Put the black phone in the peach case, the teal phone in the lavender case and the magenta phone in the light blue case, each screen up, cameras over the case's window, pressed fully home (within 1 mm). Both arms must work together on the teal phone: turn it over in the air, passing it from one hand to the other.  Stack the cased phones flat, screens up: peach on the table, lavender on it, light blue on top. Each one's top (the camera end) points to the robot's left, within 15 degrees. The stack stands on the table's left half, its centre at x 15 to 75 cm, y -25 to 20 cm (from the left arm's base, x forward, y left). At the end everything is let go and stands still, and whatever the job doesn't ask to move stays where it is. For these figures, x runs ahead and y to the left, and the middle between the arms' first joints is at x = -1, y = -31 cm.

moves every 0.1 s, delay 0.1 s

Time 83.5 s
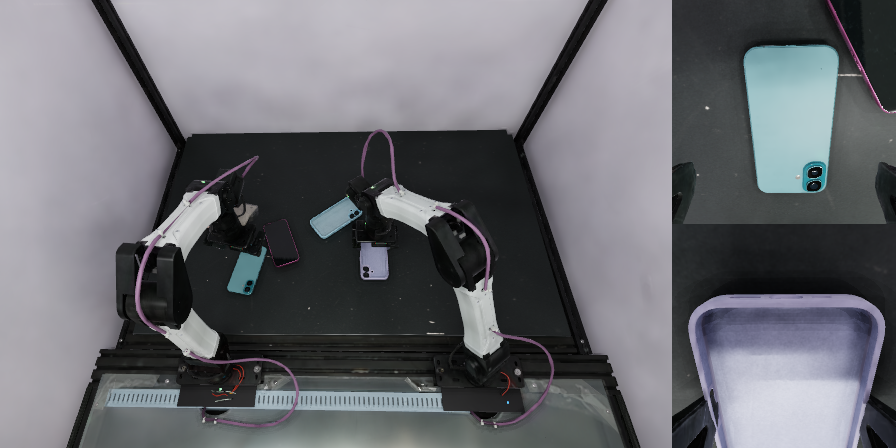C558 R522735373499600501600501500076 L434718363499600500597501476093

L503504501
R499499502 L503504501
R499499503 L502504501
R499499503 L500504501
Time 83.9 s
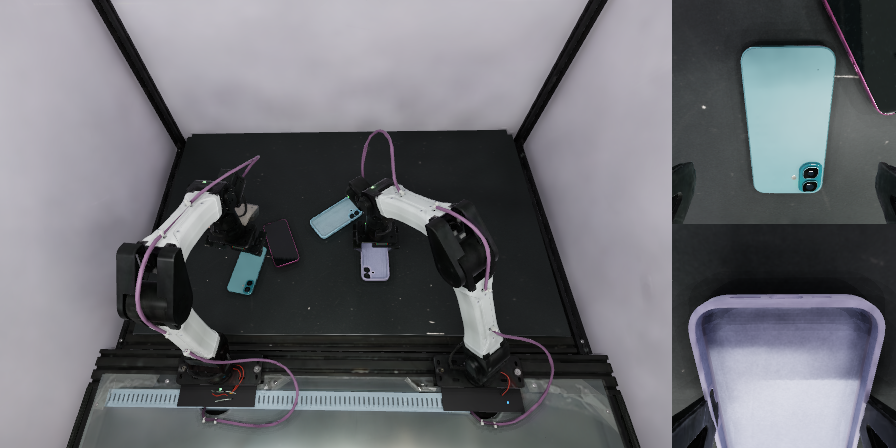C558 R523734372500600500600500500076 L435718363499600500598501478093

R499499503 L499504501
R499499503 L499504501
R499499503 L499503501
R499499503 L499503500
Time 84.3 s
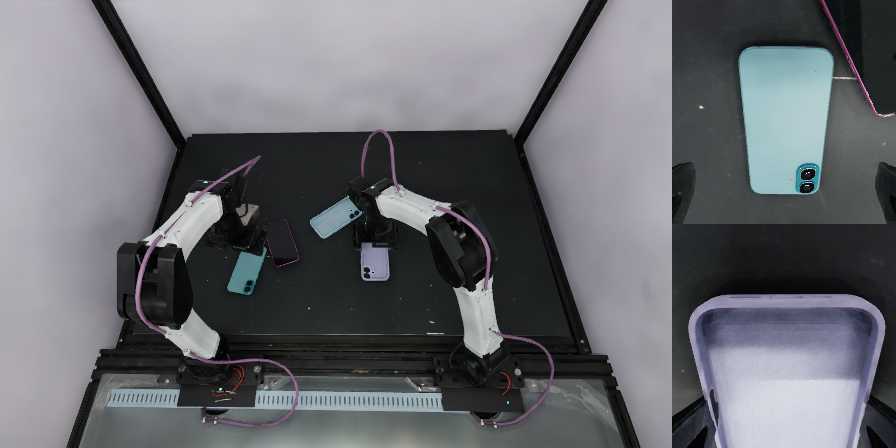C558 R523734372500600500600500500076 L435718363499600501598501479093

R499499503 L499503500
R498499503 L499502500
R498499503
R498499502
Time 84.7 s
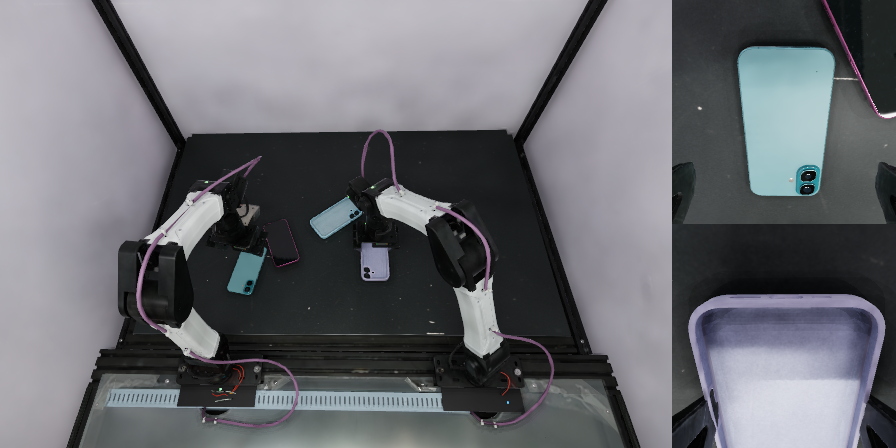C558 R523734372500600500600500500076 L435719363499600500598501479093

R498499503
R498499503
R499499503
R499499502
R499499502
R499499501
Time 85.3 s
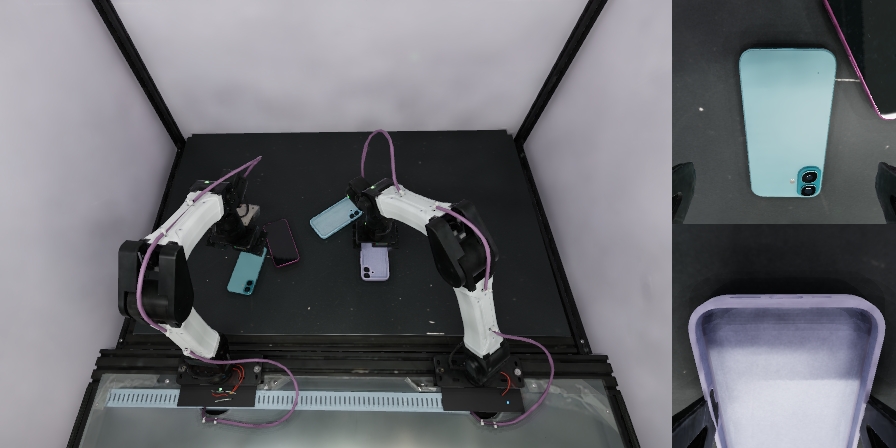C558 R523734373500600501600500500076 L435719363499600500598501479093

hold
hold
R499499501500500500519
R499499501500500500519
R499499501500500500515
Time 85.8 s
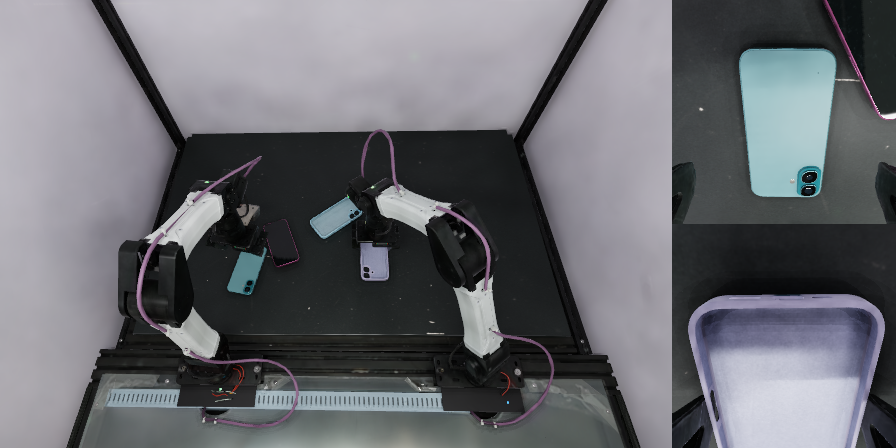C558 R522734373500600501600500500086 L435719363499600500598501479093

hold
R501501499
R501501499
R501501499 L499504497
R501501499 L499508494
R501501498 L497520487
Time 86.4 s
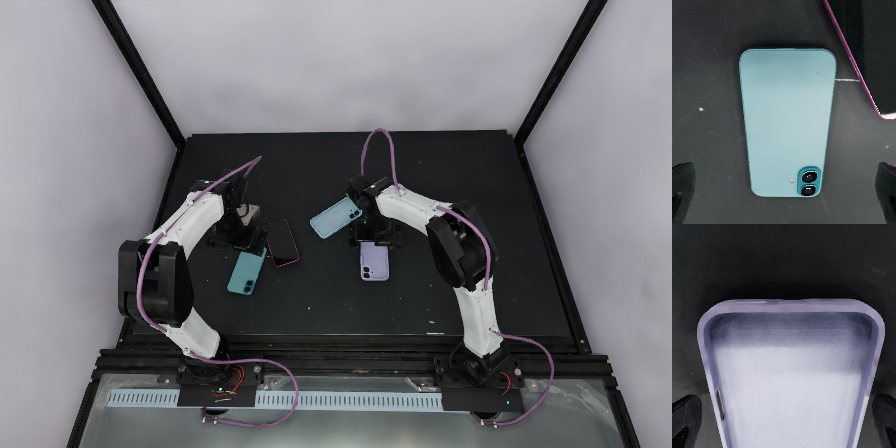C558 R522734373499600502600501500093 L435720363499600500598501479093

R501502498 L496527481
R501502498 L496524483
R501502499 L497517492504500499500
R501501499 L498512500506500499500
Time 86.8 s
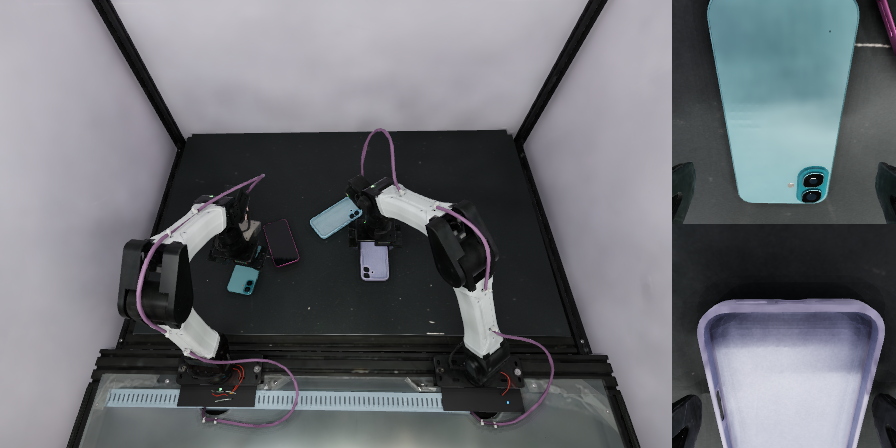C558 R522734373499600502600501500093 L434728356498600494598501479093

R501501499 L498512501506500499500
L498512499505500499500
L497510499504500499500
L498507501504500499500
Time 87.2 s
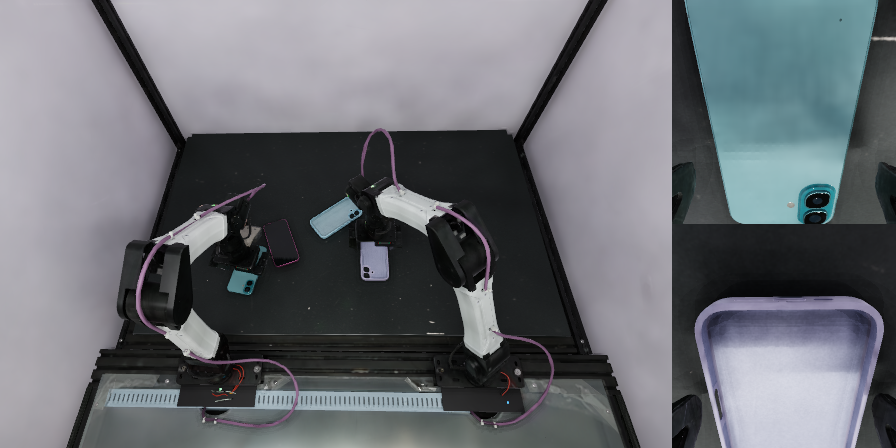C558 R522734373499600501600501500093 L434733354498600496598501479093

L498506502504500499500
L499506502503501499500
L498508501
L499507500
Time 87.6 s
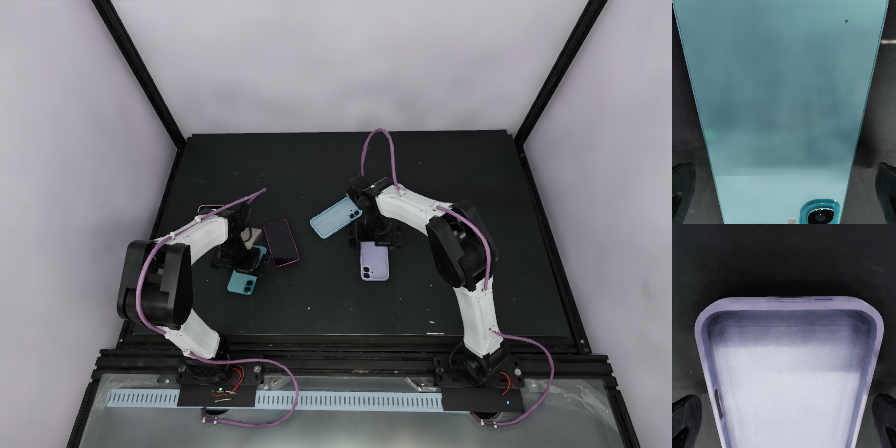C558 R522734373499600501600501500093 L434735355498600498598501478093

L498506499
L499505498
L498503499
L498503498
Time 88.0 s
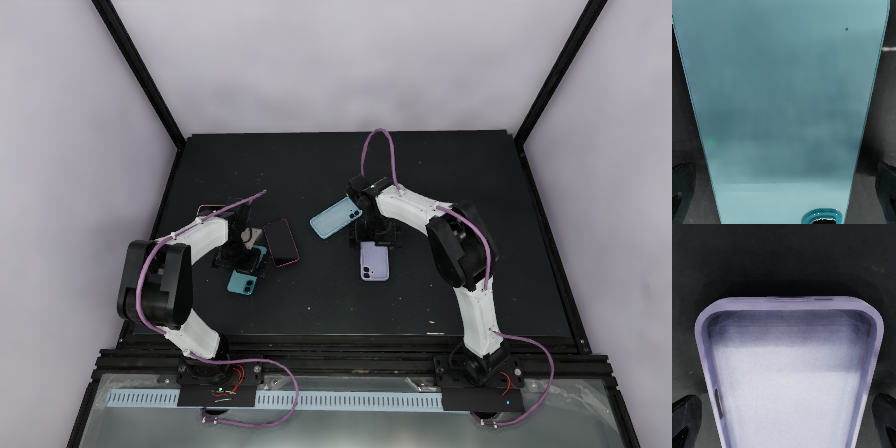C558 R522734373499600501600501500093 L434736355499600500597501478093

L498503497
L498503497
L499503497
L499502498
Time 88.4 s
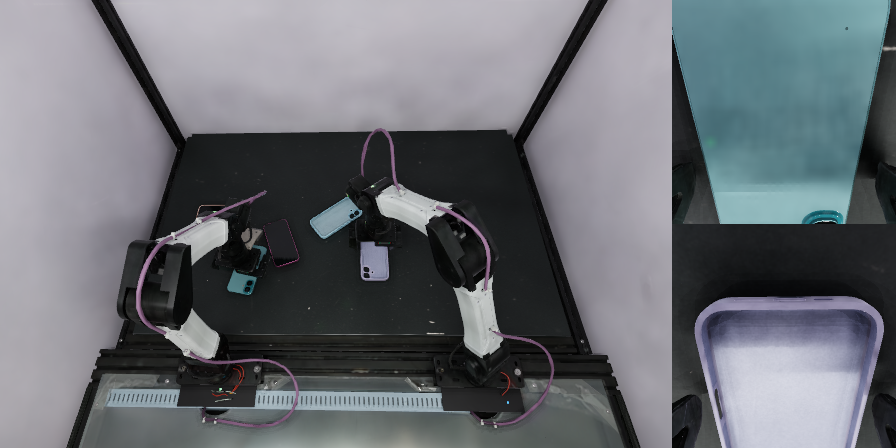C558 R522734373499600501600501500093 L434737355499600500597501477093

hold
hold
hold
hold
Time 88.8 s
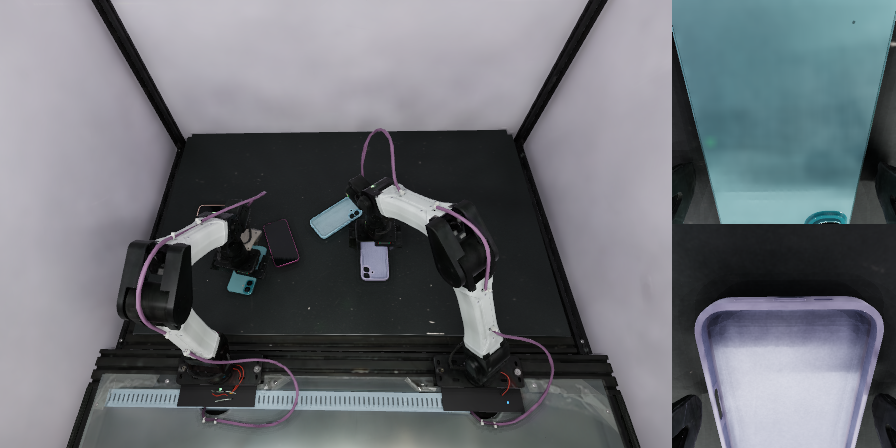C558 R522734373499600501600501500093 L434737355498600500597501477093

hold
L500500499500499500460
L500500500500499500460
L500500500500499500460
L500500500500499500460
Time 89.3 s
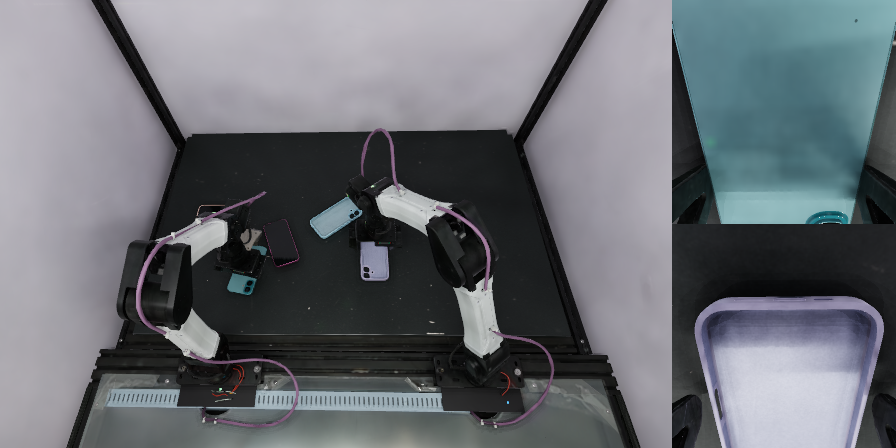C558 R522734373499600501600501500093 L434737355498600499597501477071

L500500500500500500460
L500500500500500500460
R500492500 L500496500
R500483500 L500492500
R500478500 L500485500
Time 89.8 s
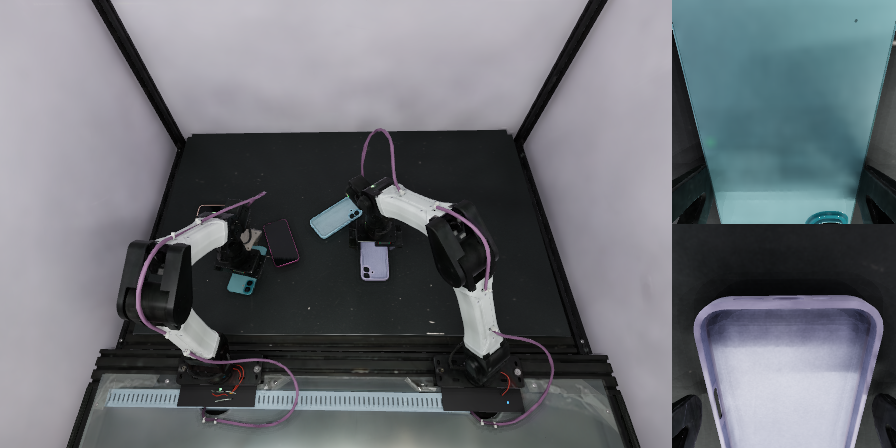C558 R522734373500600501600500500093 L434737355498600499597501477071

R499475501 L500479500
R499470503503501507500 L500475500
R499464505504503512500 L500471502
R497462509507504520500 L507462510507498496490
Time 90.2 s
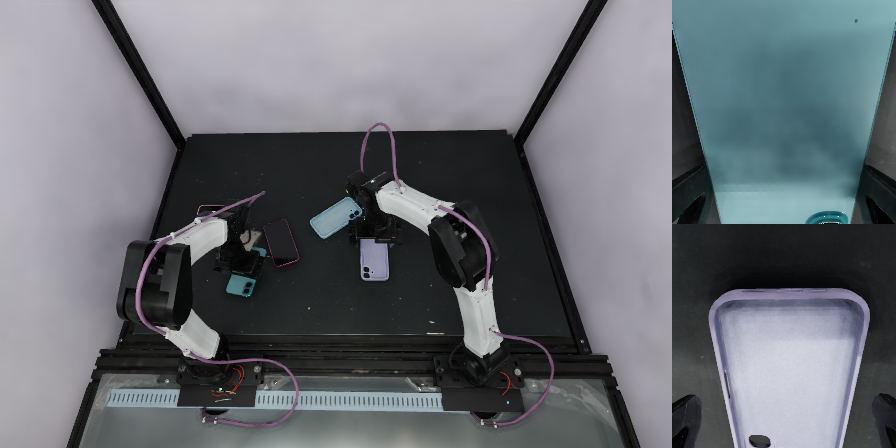C558 R522729373499600500600501500093 L433736353498600496597501477071

R498463513508505525500 L514454517512496492490
R498470514509504527500 L523454523517495485490
R494475515510502529500 L531458526520494480490
R490476517511500530500 L537463527520494476490
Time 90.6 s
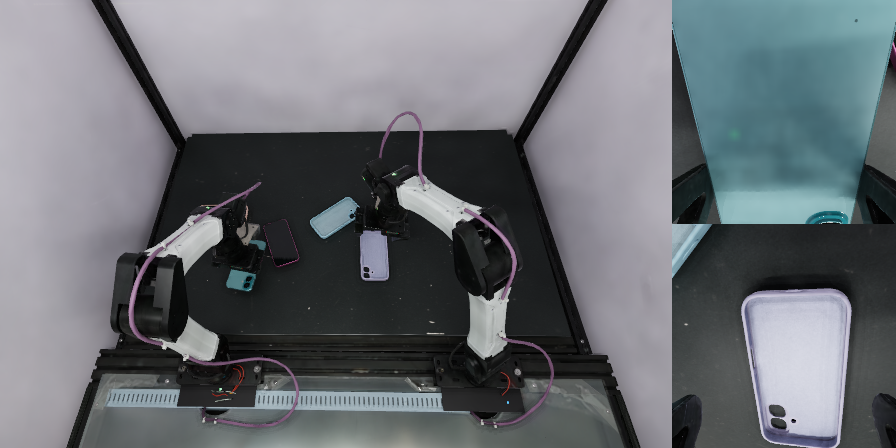C558 R523720375480598505598520494093 L436728355503600503598497480071

R488473518513499531500 L540466530521494474490
R487469521515498531500 L542468530521495473490
R487467521516497531500 L543469529521497471490
R487466521517495531500 L544468530521498470490
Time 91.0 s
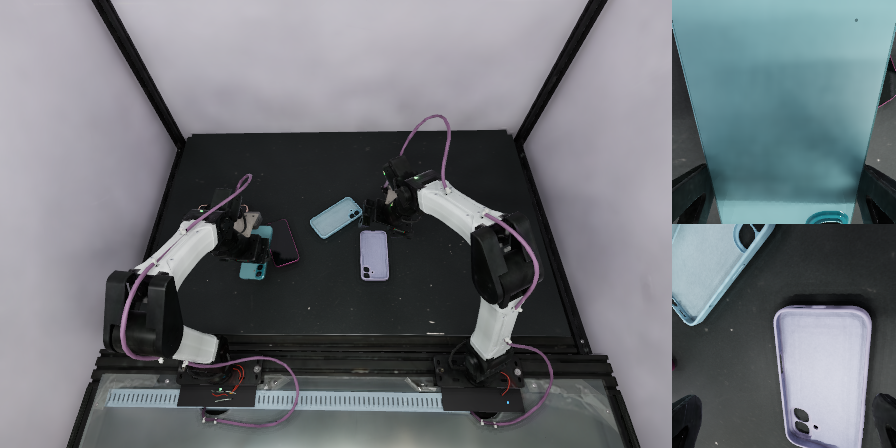C558 R523716378457589513590544493093 L444722360522596519597481484071

R487465521518494531500 L545465532522500469490
R488465520519493530500 L546462533522502470490
R488463519520492529500 L546459533522504470490
R489461518521491528500 L545457532522506471490
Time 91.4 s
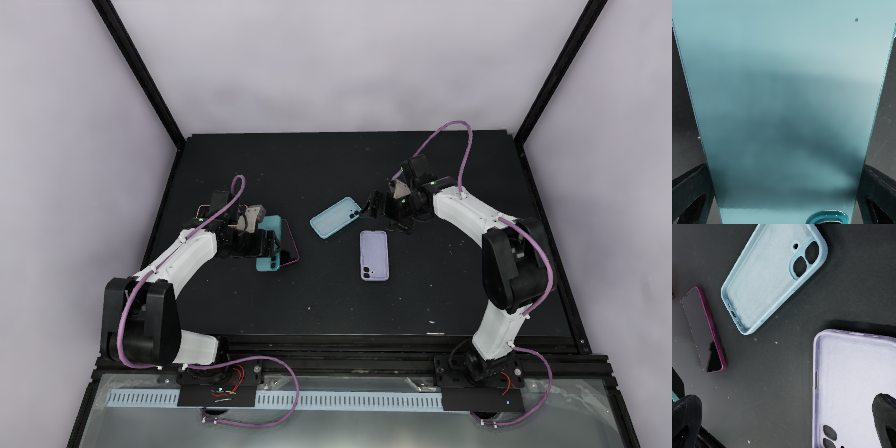C558 R522711383437575520576565499093 L453720366541586531591462484071

R490460518522491527500 L545456530522507471490
R491459517523490526500 L544457528521509472490
R492459515523489524500 L544458526519510473490
R492459514523489523500 L543459525518512474490
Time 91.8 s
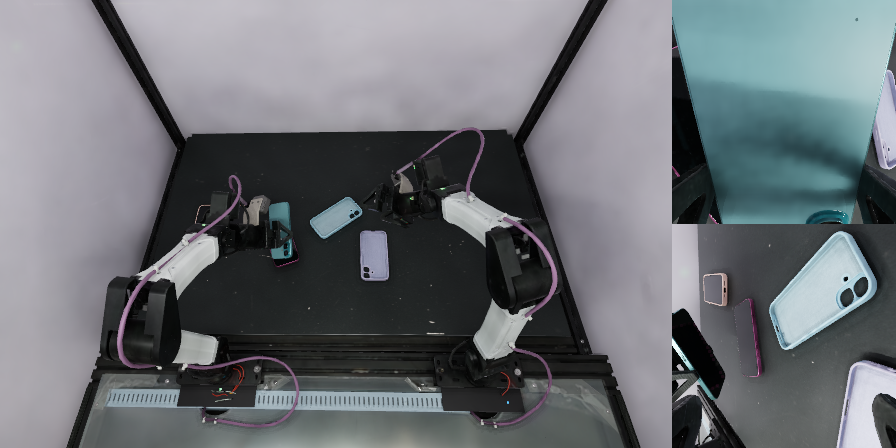C558 R521705387421557525560579511093 L461714373558570541581446477071

R493461513523488522500 L542461523517513475490
R494466512522488520500 L541461521517514476490
R495470511521488519500 L540459519518514477490
R497475510520488518500 L540458518518515478490
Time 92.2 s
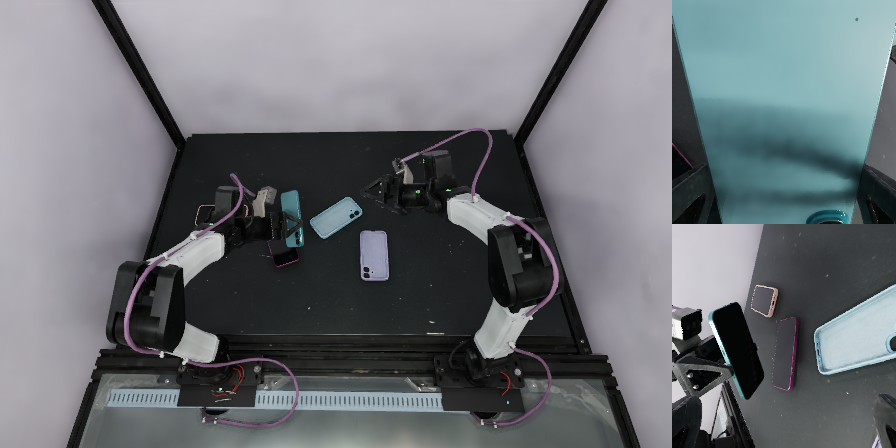C558 R520696391411537527544585530093 L469711379572555542569435467071

R498477509519487517500 L540456517518516478490
R499476508520487515500 L540455517518518478490
R499474508521486514500 L540453518519519479490
R499470509523485513500 L541447520521520479490
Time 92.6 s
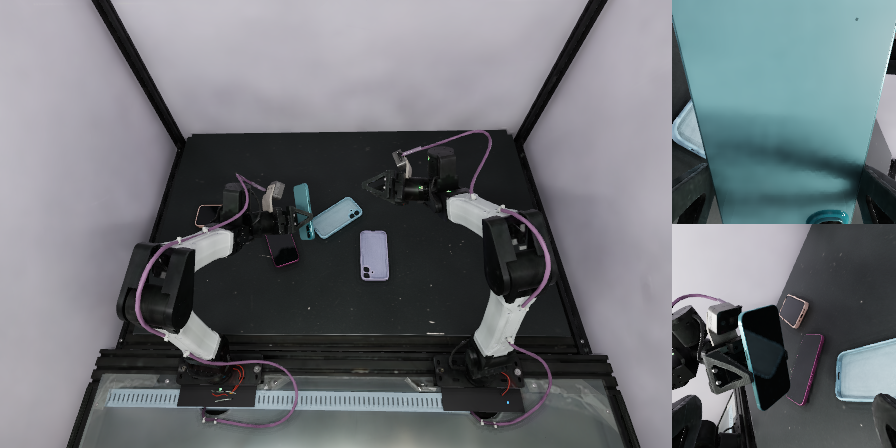C558 R519692394405522523530585543093 L476709383581543539557428460071

R499466511525485513500 L542440522523521479490
R499463512527484512500 L543437521525523479490
R500464510527485510500 L542439518524524480490
R501471506522487508500 L535445512521521483490
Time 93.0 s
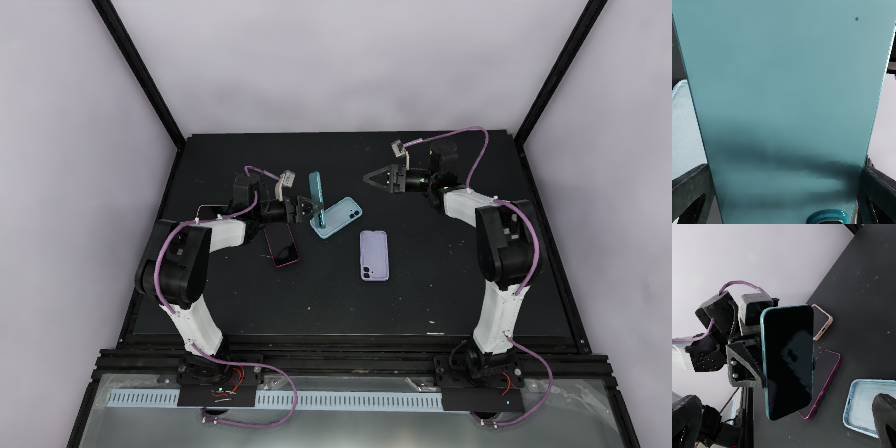C558 R518687398401509514515580559093 L486705389591527531540424448071

R503477503518490505500 L531449507520520486490
R504484500513493504500 L526453504518518488490
R504488501510495503500 L525456504518517490490
R504491502509496502500 L522460503516515491490
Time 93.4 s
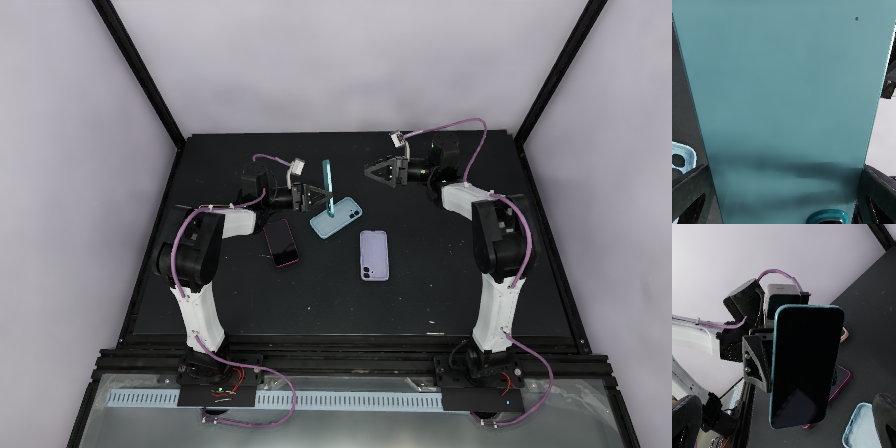C558 R517681399400501505504570571093 L493699394597513520523426437071

R504493503507497502500 L520464500515514493490
R504493503507498501500 L517467499513512493490
R504494503506499501500 L516468499513511494490
R504496503505499501500 L516470499513510494490
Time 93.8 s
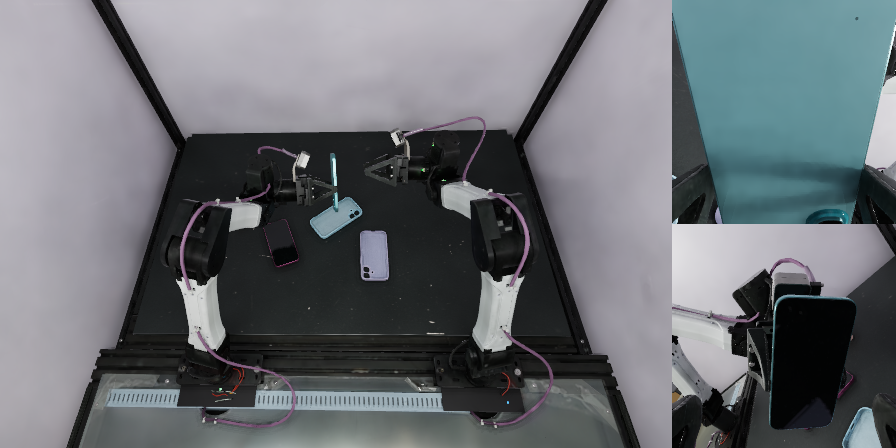C558 R517679399400499502501568574093 L497695396599507512513428432071

R504496503505500501500 L516470500513510495490
R504497503504500501500 L515471499513510495490
R504497503504500501500 L513472498512508496490
R503497502 L510474497511506496490
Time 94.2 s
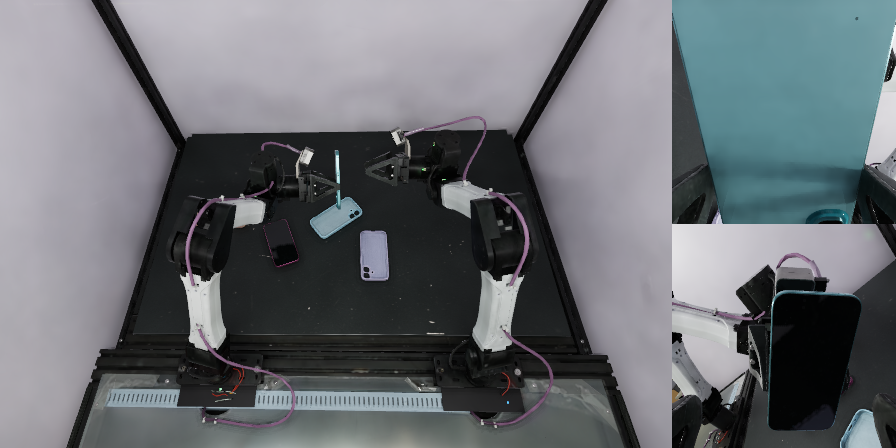C558 R518679399400499501500566576093 L500694398600504506507430429071

R501498501 L509476497510505497490
L509476497510505497490
L509477497510505497490
L508479497509504497490
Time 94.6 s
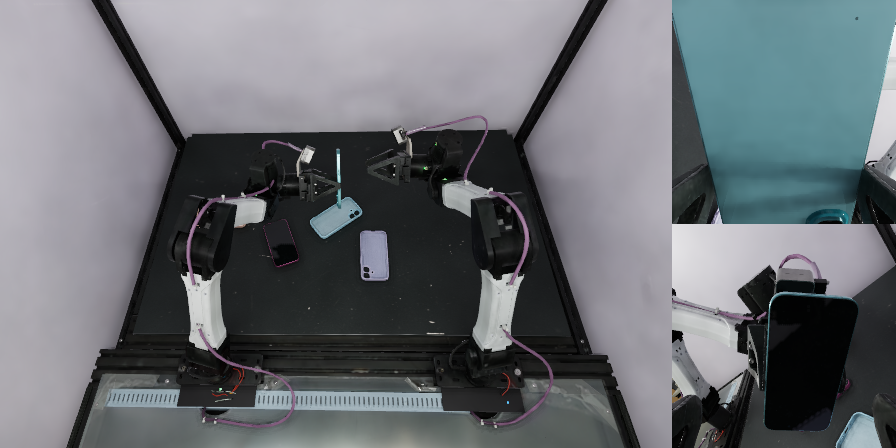C558 R518678400400498501500563577093 L501692398600503504505432427071

L504486498506503498490
L501494499
L499498501
L499499502
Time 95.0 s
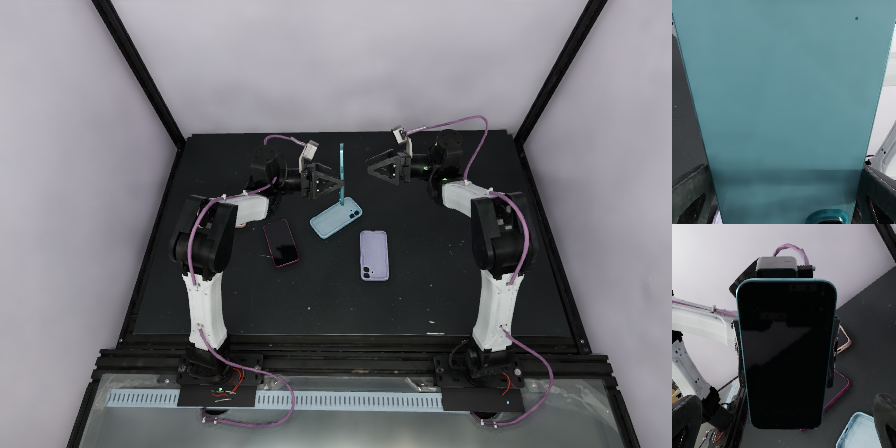C558 R518678400400498501499564577093 L503687397600501500501437422071

L499500502
L499500502
L499500502
L499501502
L499501502
L499501502
L499501502
hold
R496500500
R492500499
R482499499
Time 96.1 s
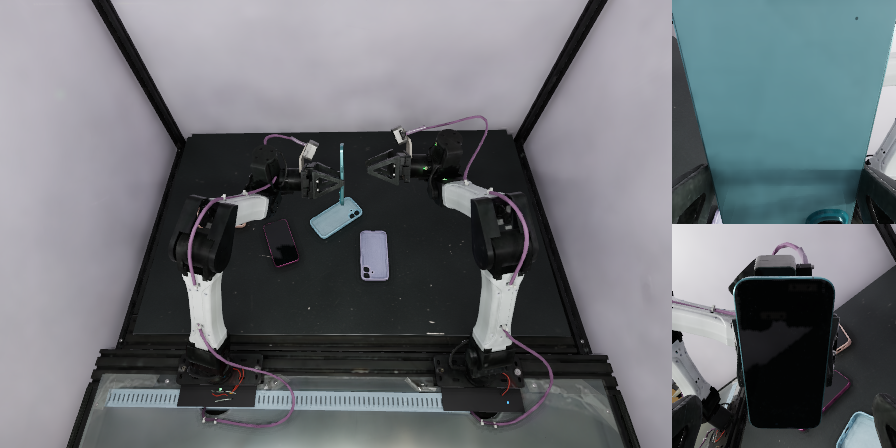C558 R518678400400498501500564577093 L503687397600501500500437422071

R476498500500500499500
R476498500
R477498501
R482500502
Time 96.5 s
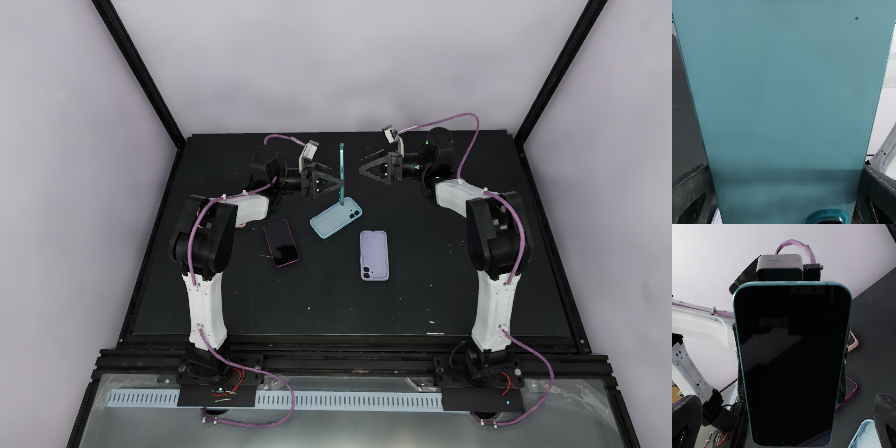C558 R513677399400499499498565576093 L503687397600501500501437423071

R483500503502502499500
R485500503502502499500
R486500502
R488501502
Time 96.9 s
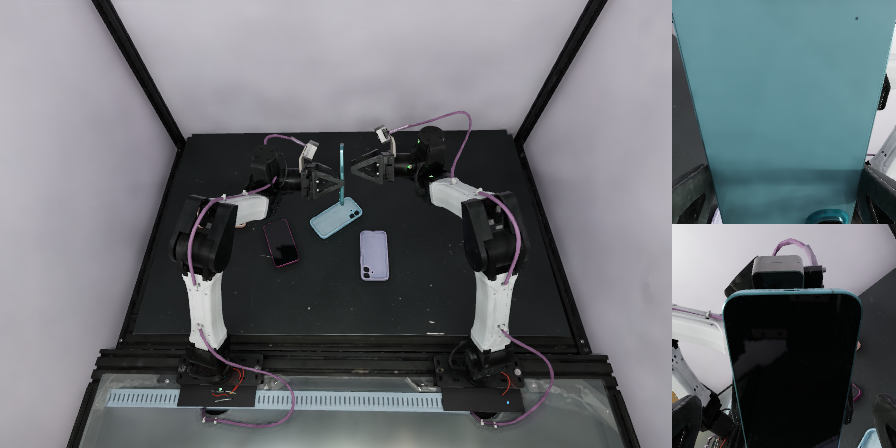C558 R508677399400500499499565576093 L503687397600501500501437423071

R488501502
R489501502
R489500502503501500500
R490499501503501500500
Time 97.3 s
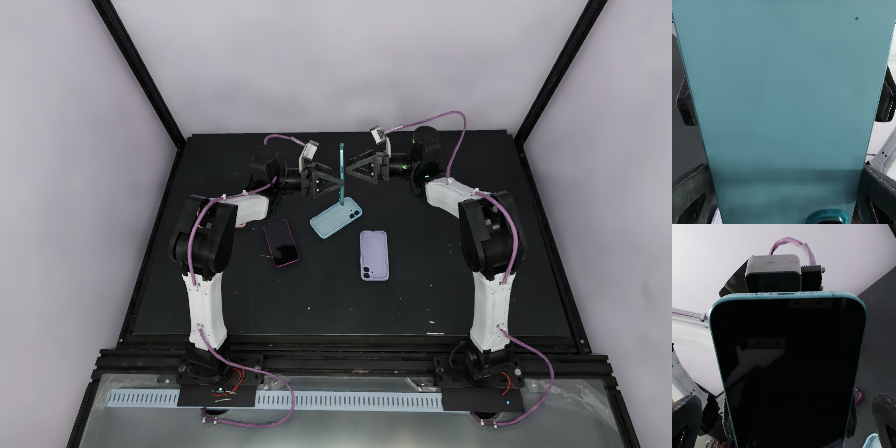C558 R506678399400500500500566575093 L503687397600501500501437423071

R493499501503501501500
R495499501503501501500
R496499501503501501500
R497498501503501500500
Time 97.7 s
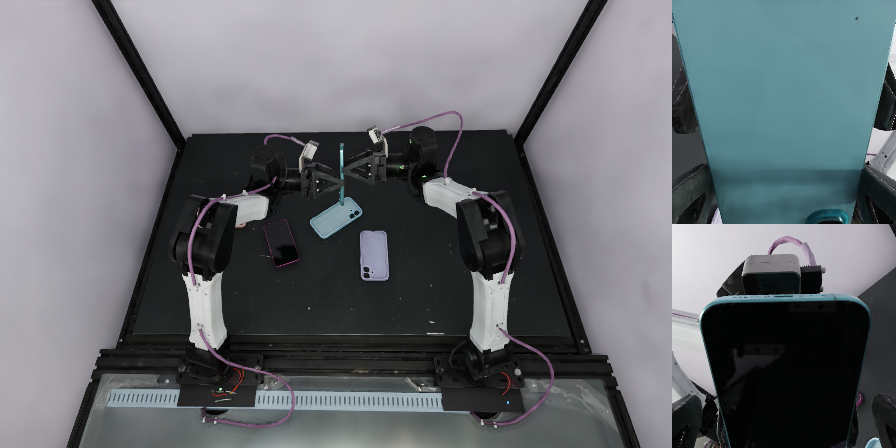C558 R504678400400500500500566576093 L503687397600501500501437423071

R497496500503501500500
R497496500
R498496499
R499496499
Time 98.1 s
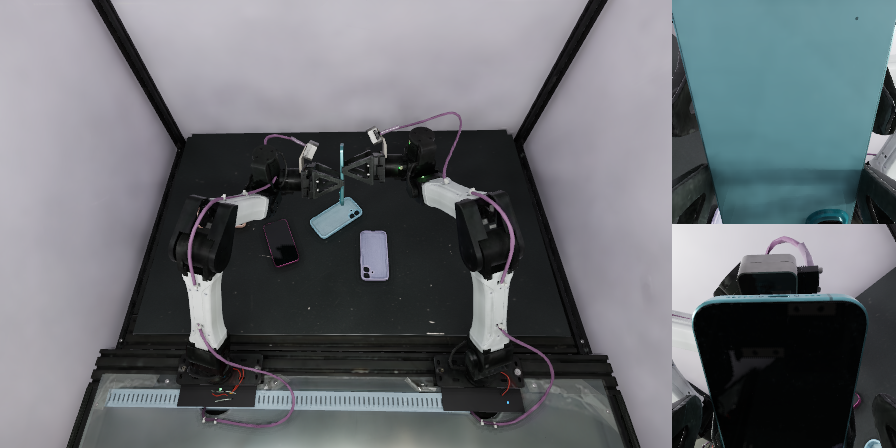C558 R504679400400500500500565576093 L503687397600501500501437423071

R500497500
R501497500
R501497499
R501498499
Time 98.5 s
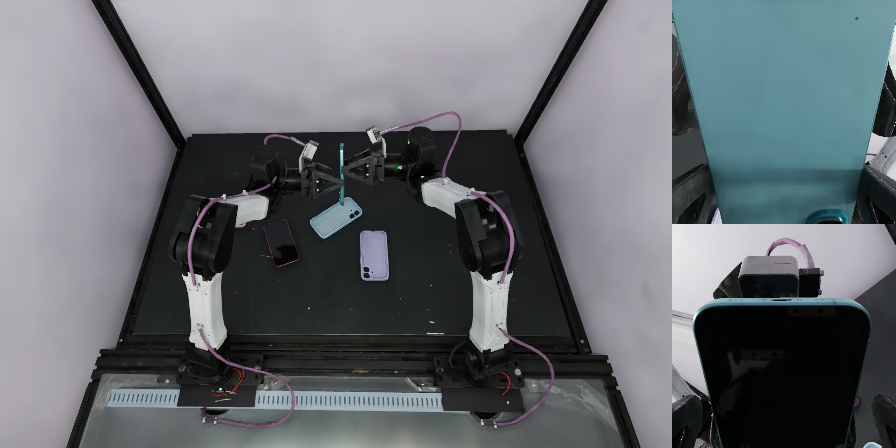C558 R503678400400500501501564577093 L503687397600501500501437423071

R501498499
R501497499
R501497499
R501497499
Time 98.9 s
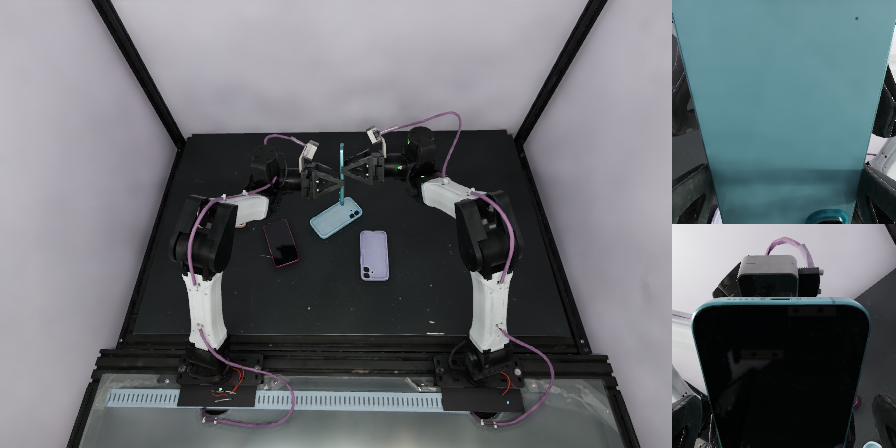C558 R503679400400500501501564577093 L503687397600501500501437423071

R501497499
R501497499
R501497499
R500497499
R500497499
R500497499
R501498499
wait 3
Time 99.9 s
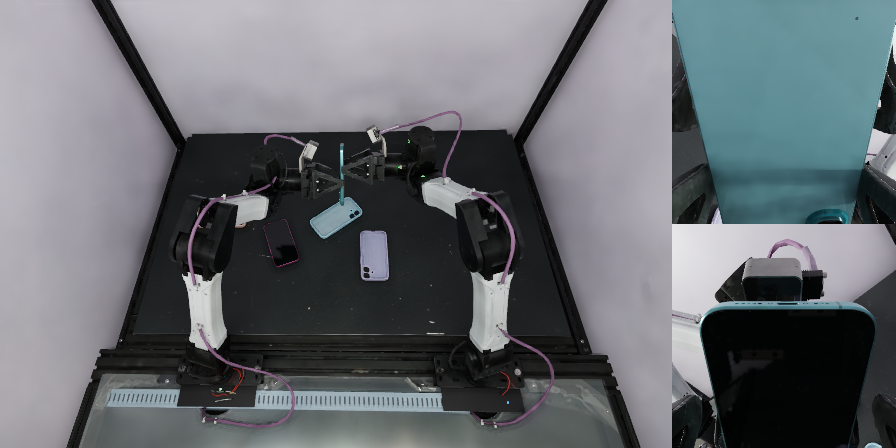C558 R503678400400500501501564577093 L503687397600501500501437423071

hold
hold
R500501500499500500460
R500501500499500500460
R500501500499500500460
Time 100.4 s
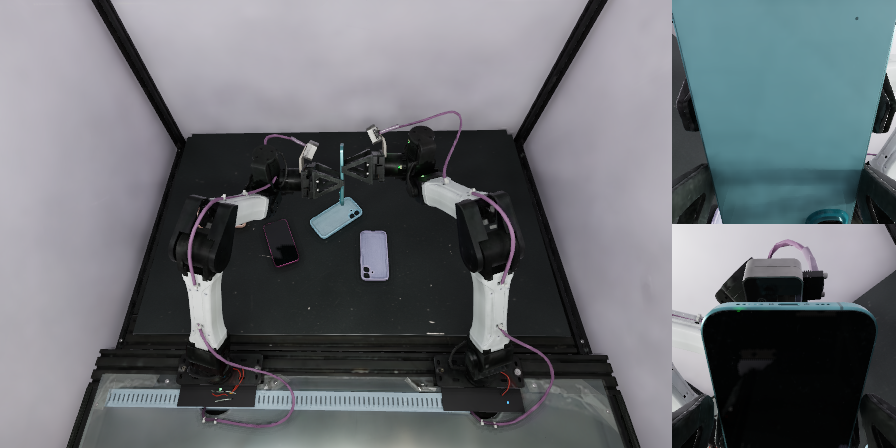C558 R503678400400500501501564577076 L503687397600501500500437423071

R500501500500500500460
R500501500500500500460
R500501500500500500460
L500500500500499500523
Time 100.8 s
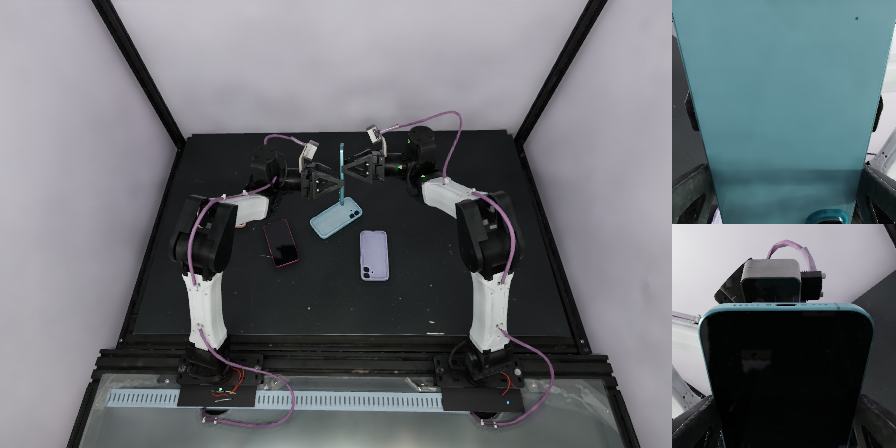C558 R503678400400500501501564577071 L503687397600501500500437422071

L500500500500499500523
L500500500500499500522
hold
hold
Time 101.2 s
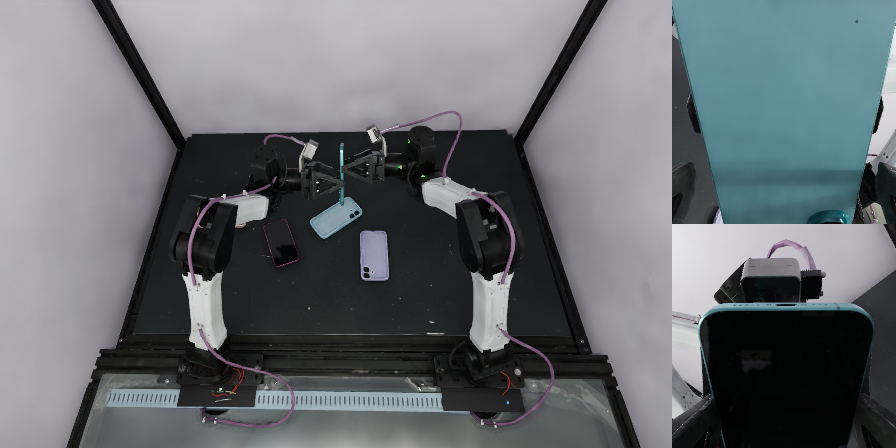C558 R503678400400500501501564577071 L503687397600501500501437422092

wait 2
R506501500 L495500499
R513502499 L490500499
R518507495494504499490 L477499499
R523512491489507497490 L465498499501501500500
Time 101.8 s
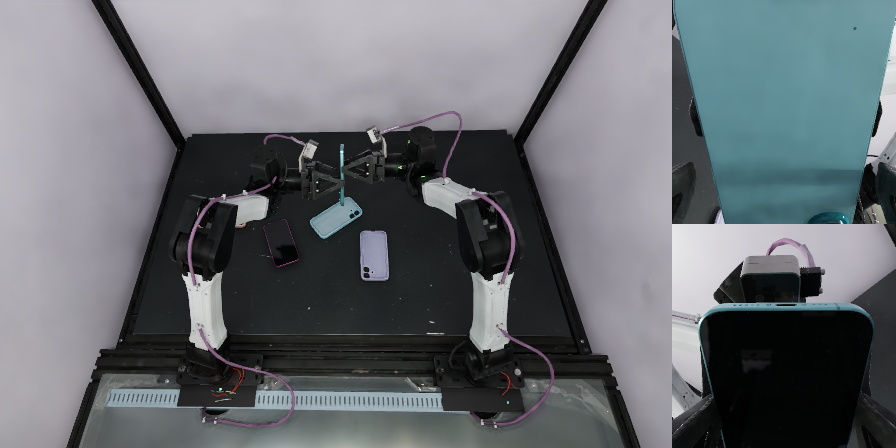C558 R504679400400501501501565576071 L502687397600501501501437422093

R521512488485510495490 L453497498
R516509489484512493490 L449495494
R510505493488511494490 L463494489501504500500
R508511493487511492490 L475492486502505500500
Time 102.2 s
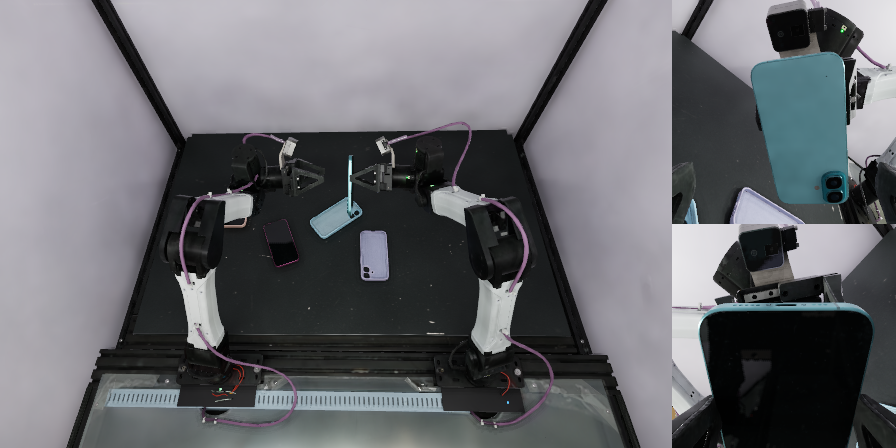C558 R509683396401506508510575566071 L488688401600500506505438422093

R507518493486511490490 L482493485502505500500
R507523490483512488490 L489495485500505500500
R507523488483512486490 L493496487499504500500
R507522487484511485490 L496497489499503500500
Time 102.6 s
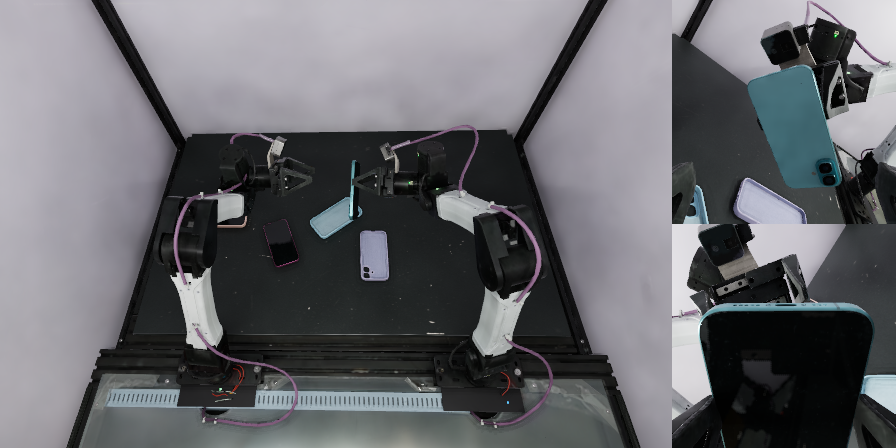C558 R512687394403517518524582552071 L483686400600500504503439421093

R506523485485510485490 L497498490
R506525484485509484490 L498499490
R506527483484509483490 L498500491498502501500
R507527483484508482490 L498499493
